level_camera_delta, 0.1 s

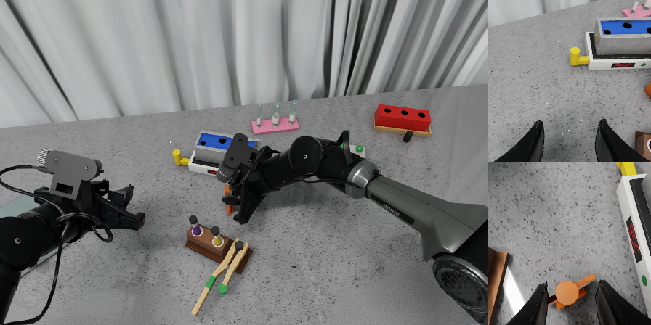R -25 598 381, -62 75 20, 30 0 95, 31. L -214 493 317, 22 57 79, 96 0 -27, 37. Camera 657, 0 80 60, 100 0 0

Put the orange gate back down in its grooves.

R495494497501499502501 L500500500500500500499
